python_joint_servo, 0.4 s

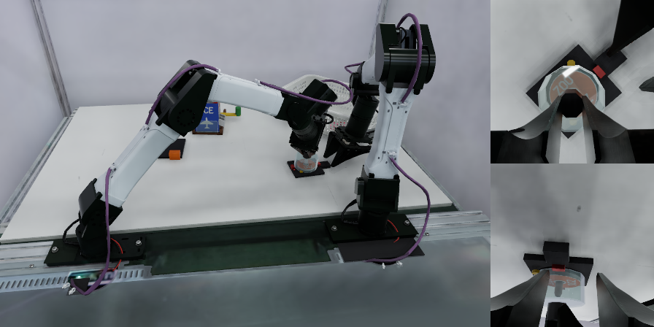R joints -12 96 57 -54 -12 70, 257 -298 36, -3 21 -98, -99 -12 0, 47. L joints -70 137 114 -25 -27 -24, 267 -224 63, 62 -40 -67, -56 -83 -3, 22. Camera -575 52 607, 82 -9 -56, -11 -99 0
right.servo_j([-0.215, 1.673, 0.987, -0.942, -0.201, 1.224])
right.gripper.move(0.047)
left.servo_j([-1.215, 2.385, 1.991, -0.438, -0.473, -0.412])
left.gripper.move(0.022)

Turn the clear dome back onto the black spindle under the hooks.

right.gripper.move(0.048)
left.servo_j([-1.204, 2.397, 2.006, -0.472, -0.412, -0.430])
left.gripper.move(0.000)
